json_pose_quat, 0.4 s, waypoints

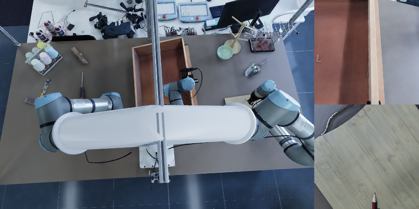R 316 -753 72, -1 -1 -100, -86 52 0, 6. L 449 -270 215, 45 -18 -88, 3 -98 22, 11. Camera -170 -5 1633, 31 -1 -95, -6 -100 0
{"right": {"position": [0.316, -0.753, 0.072], "rotation": [0.004, 0.492, -0.871, 0.001], "gripper": 0.006}, "left": {"position": [0.449, -0.270, 0.215], "rotation": [0.104, 0.968, 0.039, 0.226], "gripper": 0.011}}

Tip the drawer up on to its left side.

{"right": {"position": [0.316, -0.753, 0.071], "rotation": [0.002, 0.493, -0.870, 0.001], "gripper": 0.000}, "left": {"position": [0.449, -0.251, 0.246], "rotation": [0.144, 0.963, 0.050, 0.224], "gripper": 0.000}}
